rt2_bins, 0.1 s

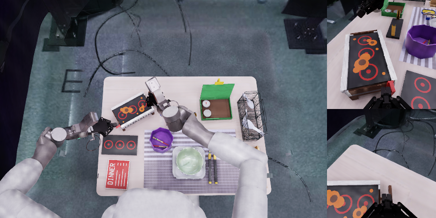R 572 29 127, 66 39 -64, 50 -86 -1, 0. L 444 195 72, 31 -83 -47, -94 -35 -1, 0. Camera 74 -17 1281, 35 -1 -94, -1 -100 1

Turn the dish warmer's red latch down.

0 128 128 128 128 128 128 255 124 125 126 128 128 128 255
